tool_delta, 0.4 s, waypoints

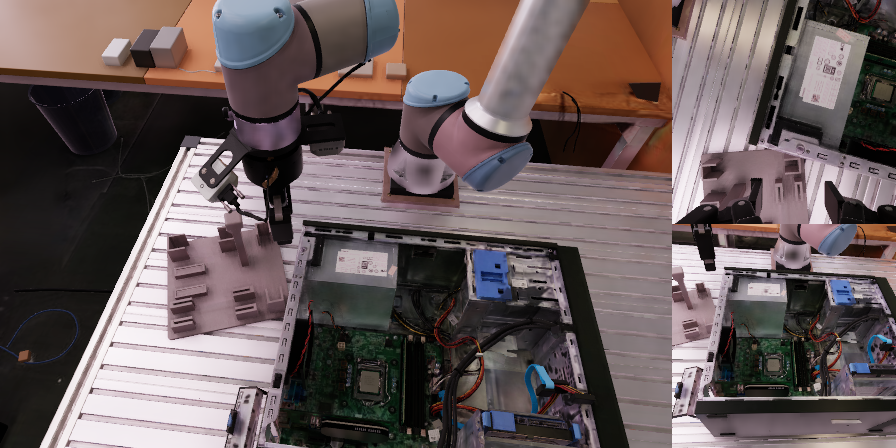R -79 526 414, 0 100 0, 14 0 -99, 55. Camera 756, 0 79 62, 100 0 0

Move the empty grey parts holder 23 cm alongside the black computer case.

R415406517500500492499
